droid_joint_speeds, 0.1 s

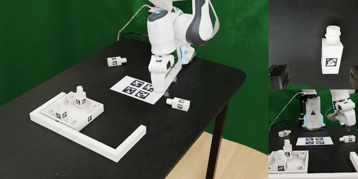R joints 44 8 -11 -159 55 165 -75, 322 170 94, -4 21 -98, -99 -13 1, 59. Camera 1278 619 770, -71 -45 -55, -54 84 0

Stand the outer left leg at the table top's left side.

[-0.01, 0.08, 0.18, 0.03, 0.53, 0.05, -0.37, 0.25]
